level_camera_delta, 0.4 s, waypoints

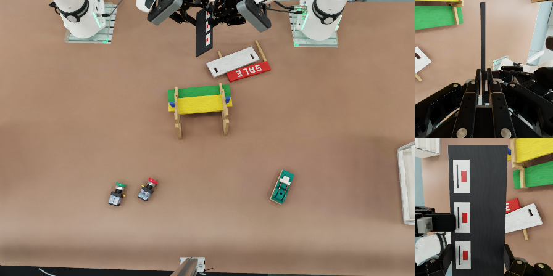R -16 720 679, 70 71 -1, -71 70 2, 71. L 16 696 638, -72 69 1, -69 -72 0, 13. Camera 1033, 0 94 34, 100 0 0

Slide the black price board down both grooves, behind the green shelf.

R500500500500500500466 L500500500500500500488
